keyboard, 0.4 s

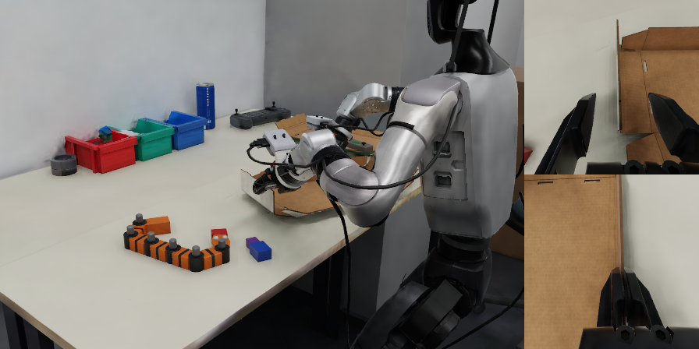R 132 442 1230, -54 78 -32, -48 3 88, 2. L 16 412 1024, -38 59 72, 89 0 46, 55. Camera 478, 0 35 94, 100 0 0

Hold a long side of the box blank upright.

R> f1 w1 x2 L> d1 r15 w5 k1 e2 z4
